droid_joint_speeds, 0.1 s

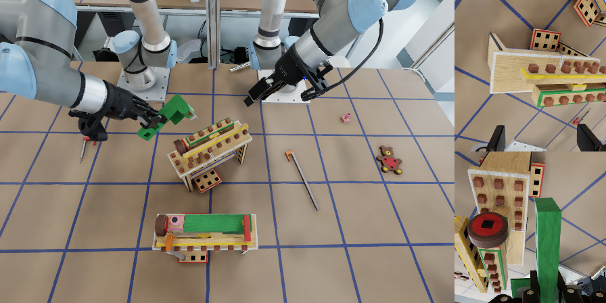R joints 85 -80 83 -69 -59 40, 483 -137 329, -32 54 -77, -80 -60 -9, 17. L joints -87 -84 -97 -94 60 -35, 444 129 364, -5 -51 -86, 65 -67 36, 73. Camera 869 24 809, -50 5 -87, 2 100 4

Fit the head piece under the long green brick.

[0.01, -0.09, 0.14, -0.02, 0.10, 0.08, 1.00, 0.04, 0.02, -0.03, -0.09, -0.11, 0.19, 0.17]
